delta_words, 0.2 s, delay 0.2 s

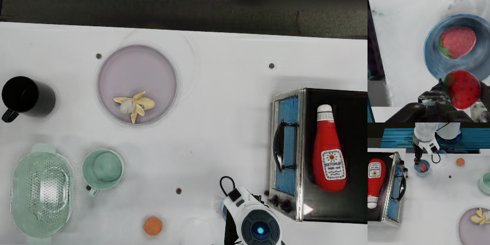R 244 947 -239, 19 97 -16, 12 14 98, 36. Camera 1054, 4 100 5, 100 -4 0

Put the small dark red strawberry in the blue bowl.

R left 1 down 9 away 1 ccw 5 tipleft 1 close 36
